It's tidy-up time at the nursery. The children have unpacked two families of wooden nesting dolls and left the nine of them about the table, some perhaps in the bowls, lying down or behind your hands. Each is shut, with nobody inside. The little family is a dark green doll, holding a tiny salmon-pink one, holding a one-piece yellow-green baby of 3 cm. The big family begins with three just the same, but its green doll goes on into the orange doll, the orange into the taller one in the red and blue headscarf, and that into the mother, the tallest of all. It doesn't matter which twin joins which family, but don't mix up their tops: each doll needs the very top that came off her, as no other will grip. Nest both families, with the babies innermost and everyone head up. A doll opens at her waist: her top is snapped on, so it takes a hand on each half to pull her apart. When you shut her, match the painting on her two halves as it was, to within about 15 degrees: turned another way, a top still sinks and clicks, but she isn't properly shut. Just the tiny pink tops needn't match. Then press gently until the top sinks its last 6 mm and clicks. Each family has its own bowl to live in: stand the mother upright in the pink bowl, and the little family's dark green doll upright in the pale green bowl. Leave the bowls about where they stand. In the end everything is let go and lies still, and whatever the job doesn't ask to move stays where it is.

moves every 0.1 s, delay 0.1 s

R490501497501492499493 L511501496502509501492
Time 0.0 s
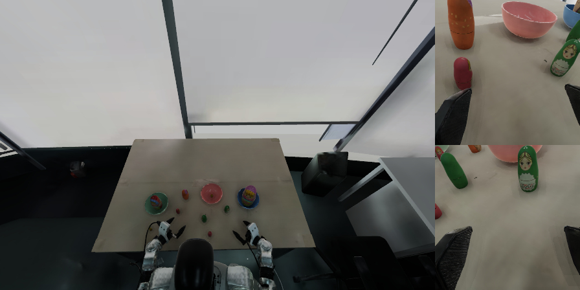C549 R532760322434534567575518564082e550736249 L451757326557526578582484445082e428743248

R481503495503485498493 L522502492503518501492
R468506491504474496484 L535504488506529503484
R461508488505468494487 L542505484507535503487
R457509485506465493481 L546507481507538503481
R456511483505464494487 L546508480507539503486
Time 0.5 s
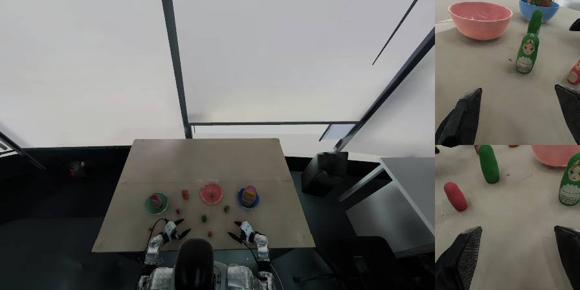C549 R523760321420533550556512582064e551736254 L461758323577523559562489423064e426743253

R458511484505465494482 L545508480506538504482
R461511484505467494488 L543509480506537504488
R469509486503474496489 L533508483504529503489
R477507489502480497495 L524507487503522502494
R488505493501489498500e501496512 L513504492502512501500
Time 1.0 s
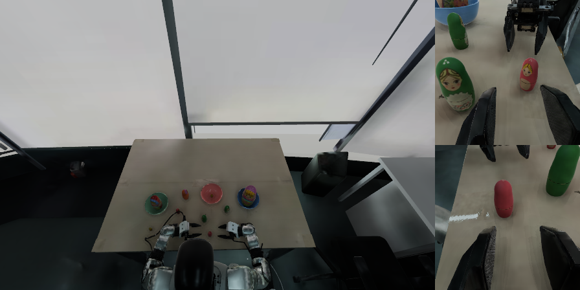C549 R504763317408537507507501600038e549738268 L480760316597523509509500400038e428744268

R495503496500495499500e504496506 L506501497501505501500
R498500498
R498498501 L501498501
R499498502
R500498502 L500498501
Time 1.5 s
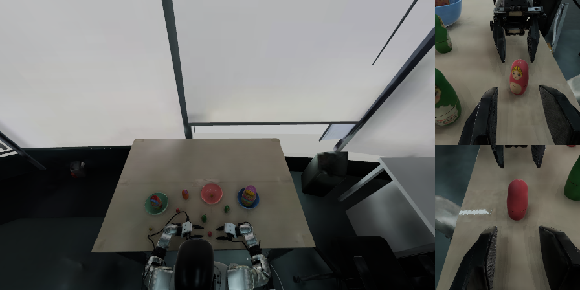C549 R502765315408539499500501600037e549737270 L482761315597523502502501400036e429744270

R500498501
hold
hold
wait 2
R492503500 L508502499
R485506500 L515504497
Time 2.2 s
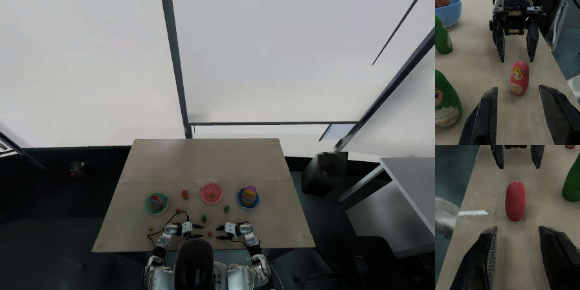C549 R502764315408538499500501600037e549737270 L482761315597524502502501400036e429744271

R479509500 L522505497
R478511499 L524505498
R482509499 L519505499
R487508499 L514504499
R493506499 L507503499
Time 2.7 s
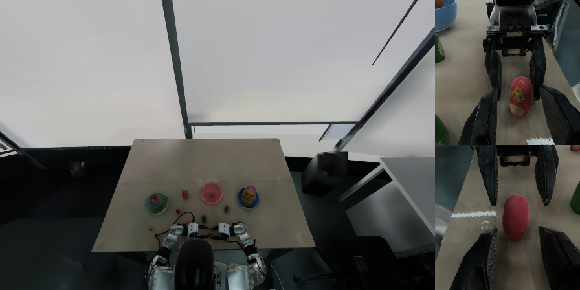C549 R494767316407538500500500600037e546739271 L490762314597523502502502400036e433746271

R496504499 L504503499
R498503499 L502502499
R498502499 L502501500
R499502499 L502501499
R499502499 L502501499
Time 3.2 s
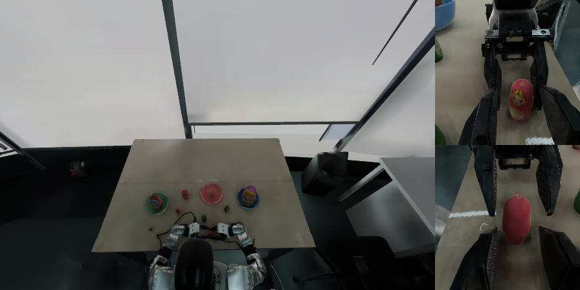C549 R493768316408538500500500600037e545740272 L491763314597524502502502400036e433746271

hold
hold
hold
hold
R499500500500500500474 L500500500500501500473
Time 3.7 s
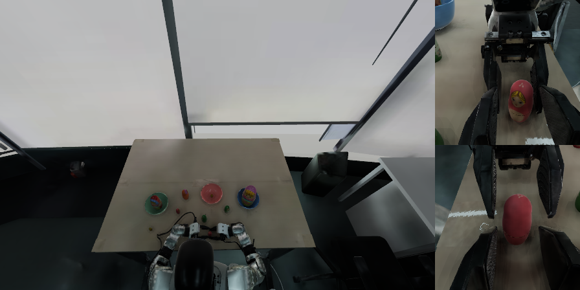C549 R493768316408539500500500600037e545740272 L492763314597524502502501400036e434746271

R500500500500500500474 L500500500500501500473
R500500500500500500486 L500499500500500500485
R500500500500500500492 L500499500501500500493
R500500500500500500492 L500499500501500500493
R500499500500500500492 L500499500501500499493
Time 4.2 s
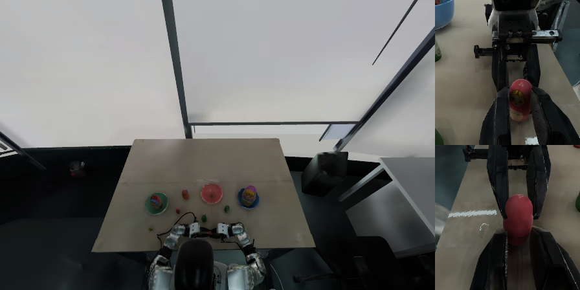C549 R493768316408539499500500600019e545740272 L492763314597524502502501400017e434746271

R500502500500500499490 L500497500
R500504500499500498490 L500495500
R500505500 L500492500501500498490
R500506500 L500490500501500497490
R500506499 L500490500
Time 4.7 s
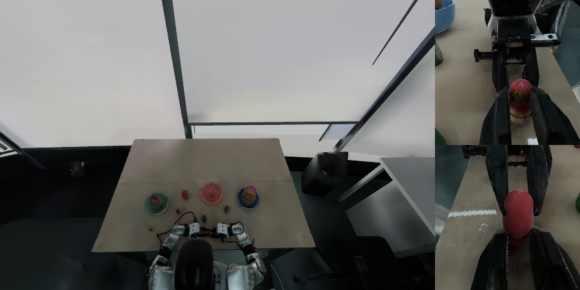C549 R493768316408539499499500600018e545740272 L492762314597523502501503400016e433746271

R501506499 L499490501500500499504
R502506499498501498490 L499491501499499501500
R502506499498501498490 L498491501498499501490
R502504499 L499492501
R502502499 L499493502498499501504
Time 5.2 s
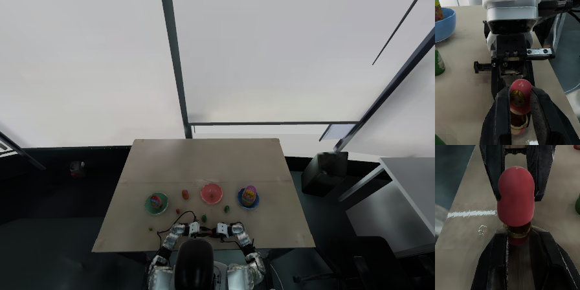C549 R492768316408538499499500600018e545740272 L492758314597522502501503400016e433746271

R502500498499501499490 L499494502
R502499498500501500490 L498495502499499501490
R502499499 L498497502
R502499500 L498499502500500500504
R502499500 L498499502
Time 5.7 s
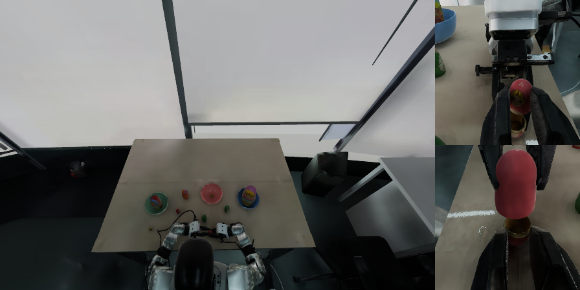C549 R492768316408539500501500600018e545740272 L492756313597523501501501400016e432745272

R502499500 L498500502500499500490
R502499500
R502499500 L499500501500500500504
R502499501
L500500500500500500490
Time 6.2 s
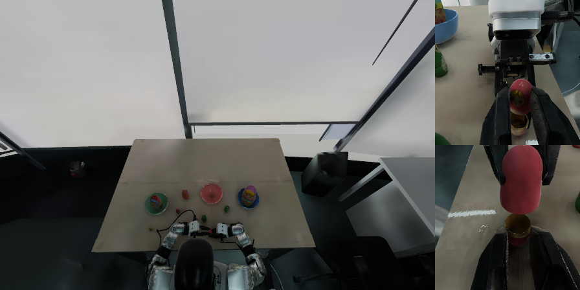C549 R493768316408539501501500600018e545740271 L492756314597523502501502400016e432745272

hold
L500500500500500500504
hold
R500500500501499501518 L500500500500500500490
R500500500500500501518
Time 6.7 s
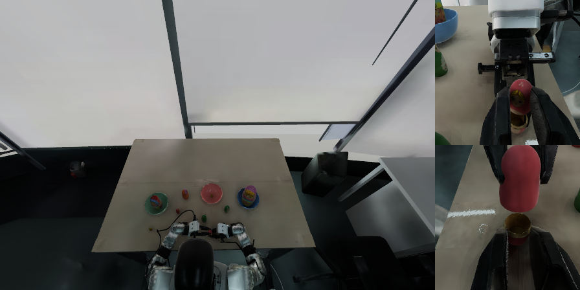C549 R493768316408539500501500600020e545740271 L492756314597523502501502400016e432745272

R500500500500500500513 L500500500500500500504
R498498500
R499499500 L500500500500500500490
hold
L500500500500500500504
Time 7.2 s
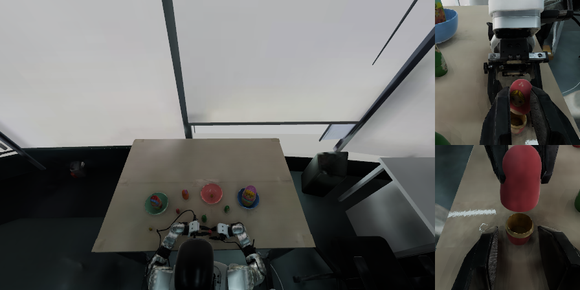C549 R493768316408539500500500600035e545740271 L492756314597523502501502400016e432745272

R506497500 L494501505
R513494500 L487501509500500500490
R520484508498507498500 L478502515
R523476515496514496500 L473502519500500500504
R522466526493524491500 L477502517
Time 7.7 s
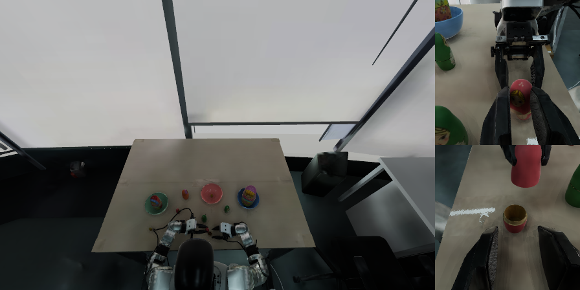C549 R498765317409541503504502600035e548738271 L487756317597524501501502400016e431744274

R520461534490531489500 L483502512500499500490
R516464539489535487500 L491501506
R515469541488536486500 L496500503500500500504
R512483543487537486495 L499499502
R509494544485537486495 L499499501500500500490e493495502
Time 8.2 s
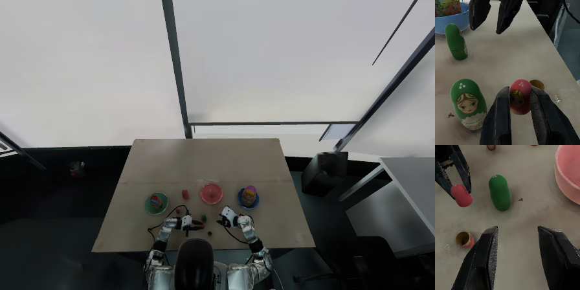C549 R505749333427558536549508587034e551732279 L481757321597524502501502400016e429743277

R503504544484538485495 Le493495502
R501509546484538484500 L501500500500500499504
R490512540484534485500
R481510538485532487500 L499500501500500500490
R483509529488525490500
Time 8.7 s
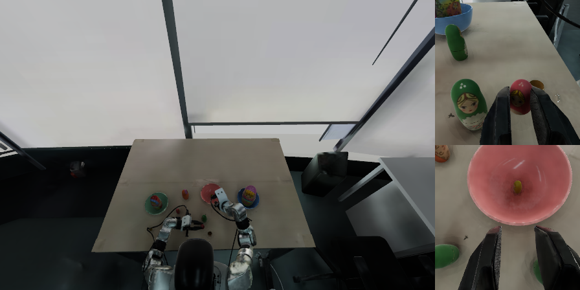C549 R501746355468578554588504547029e535724301 L481757321597523502501502400016e428742277

R494508521491520491500 L499500500500500500504
R505505514496513493500e490485507
R502502506499506497500e499491504 L500500500500500500490
R501499502
R497497501 L500501500500500500504
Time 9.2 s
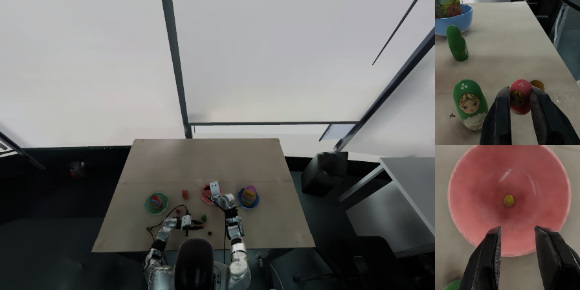C549 R498749361486585551597500526029e522718307 L481757321597523502501502400016e428741277

R499497502
R499497502 L500500500500500500490e496497501
R500497501 Le496497501
R500497501 L500499500500500500504
R499497501
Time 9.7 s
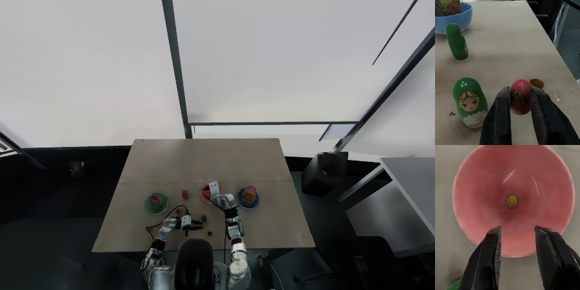C549 R497749361486585551597500526029e523718307 L481757321597523501501502400016e427741278

R499498501 L500500501500499500490
hold
L500500500500500500504
hold
L500500499500500500490
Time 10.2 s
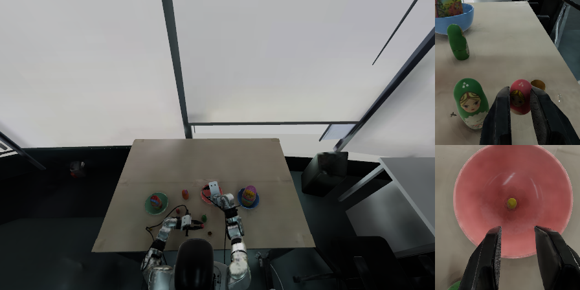C549 R497748361486585551597500526029e522717307 L481757322597523502502502400016e427741278

R498507504500500499500
R496513508501500498500 L500500500500500500504
R497515510
R498514510 L499501500500500500490
R497513509
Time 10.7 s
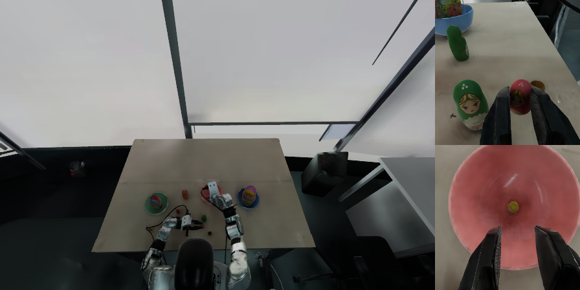C549 R496752363487585551596499526029e522716308 L481757322597523502502502400016e427741278

R497513509 L500500500500500500504
R497514508
R497514508 L500500500500500500490
R498513508
R498511507 L500500500500500500504
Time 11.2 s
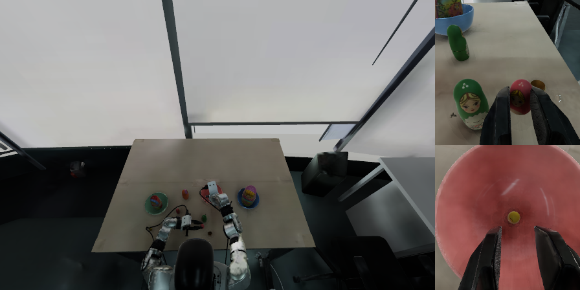C549 R495758367487585552597499526029e519714308 L481757322597523502502502400016e427741278

R499510506
R499506504 L500500500500500500490
R499506503
R499506504 L500500500500500500504
R498507504
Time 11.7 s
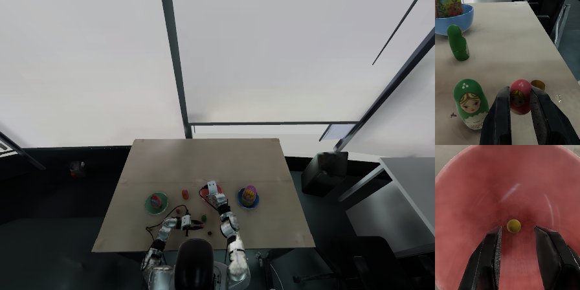C549 R494761369487585552597499525029e515711309 L481757322597523502502502400016e427741278

R501508504 L500500500500500500490
R503507502
R502504501 L500500500500500500504
hold
L500500500500500500490
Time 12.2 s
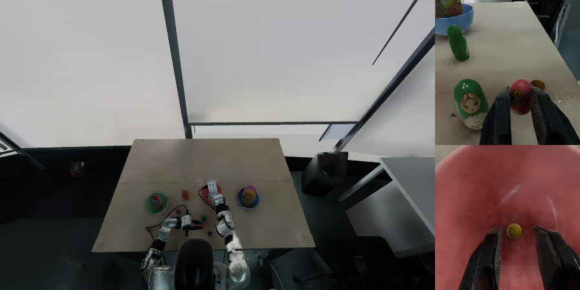C549 R495763370487584552597499525029e511708309 L481757322597523502502502400016e427741278

hold
L500500500500500500504
hold
L500500500500500500490
hold
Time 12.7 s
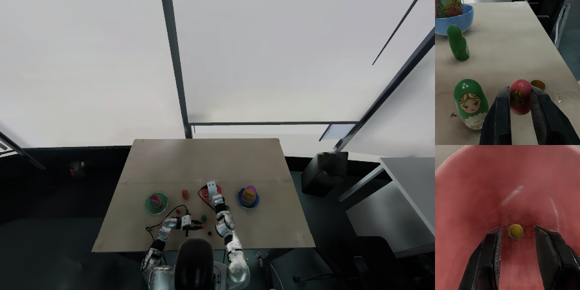C549 R494763370487584552597499525029e510708309 L481757322597523502502502400016e427741278

L500500500500500500504
R500500500500500500477
R500500500500500500477 L500500500500500500490
R500500500500500500490
L500500500500500500504
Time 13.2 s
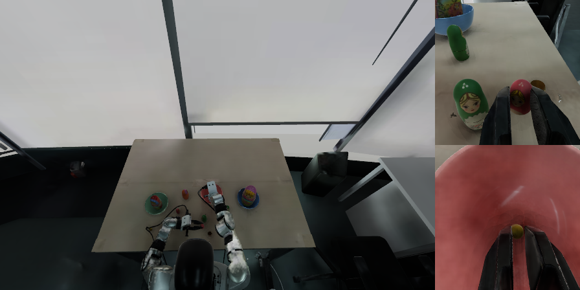C549 R494763370488584552597498526012e510708309 L481757322597523502502502400016e427741278

R500500500500500500495
R500500500500500500495 L500500500500500500490
R500494500
R500489500 L500500500500500500504
R503474488500495500490
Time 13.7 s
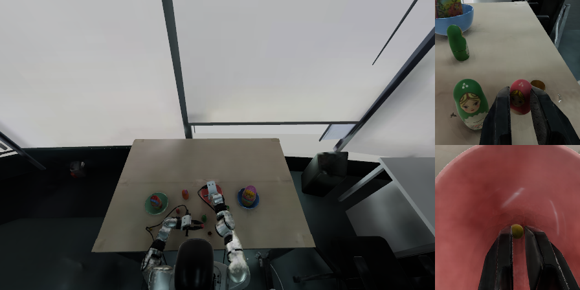C549 R494762370487584552596498526012e512708309 L481757322597523502502502400016e427741278

R506460478500490501490 L500500500500500500490
R503443464501480502490
R496438454501475502490 L500500500500500500504
R500457442500473501490
R497473433499470502490 L500500500500500500490
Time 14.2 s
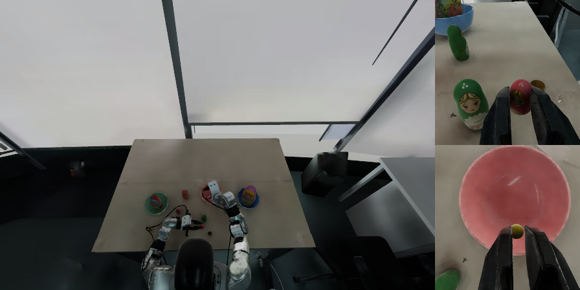C549 R498744359479584550590496544012e528714307 L481757322597523502502502400016e427741278

R490498426497470503490
R483515424497471503490 L500500500500500500504
R484525428498474503490
R484528432499476503490 L500500500500500500490
R484528439499479504490
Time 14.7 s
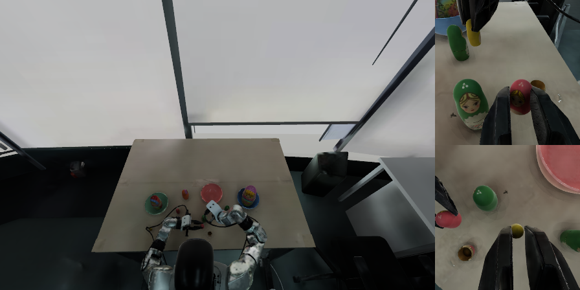C549 R497747330462585536565497576012e546716299 L481757322597523502502502400016e427741278

R491524452501483502490e514516478 L500500500500500500504
R496515475502490501490e513502487
R499510490502496501490 L500500500500500500490
R499505497
R502502500 L500500500500500500504
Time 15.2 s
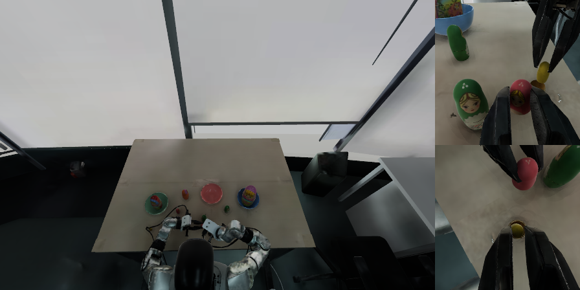C549 R492756314454584527548498588012e549723293 L481757322597523502502502400016e427741278

R502501501
R503501501 L500500500500500500490
R503501501
R502500501 L500500500500500500504
R502499502
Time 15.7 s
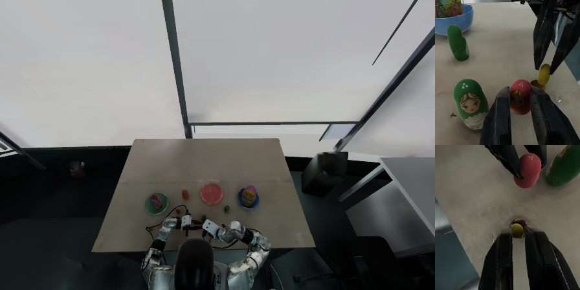C549 R493756314453584527548498588012e550723292 L481757322597523502502502400016e427741278

L500500500500500500490
hold
L500500500500500500504
hold
L500500500500500500490
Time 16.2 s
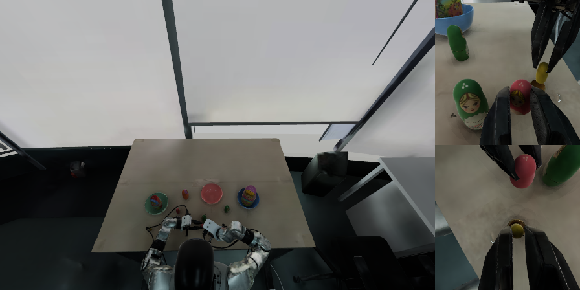C549 R493756315453584528549499587012e550723292 L481757322597523502502502400016e427741278

R500501501
R501502501 L500500500500500500504
R501506501
R500509501e504496499 L500500500500500500490
R499511502e504496499
